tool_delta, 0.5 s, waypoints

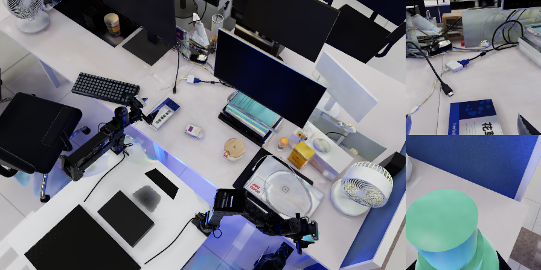R 505 1424 276, 89 45 -9, -10 0 -100, 46. L -221 1391 912, 72 12 68, 68 4 -73, 88. Camera 1535, 2 88 47, 100 -3 0

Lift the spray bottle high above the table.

R539463445523502489455
